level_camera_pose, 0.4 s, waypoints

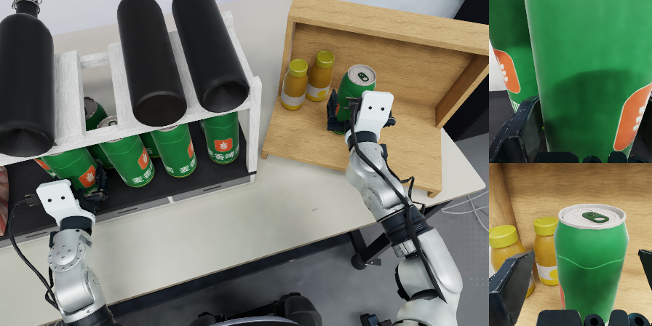R 219 502 442, 8 4 100, 100 2 -8, 84. L -308 556 302, -21 9 97, 98 -2 22, 66. Camera 681, 0 87 50, 100 0 0
R555626360508504600600502492084 L423639326479509597598498522066

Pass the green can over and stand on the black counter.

R557629370510507599600498490082 L424639326479505598598500521055
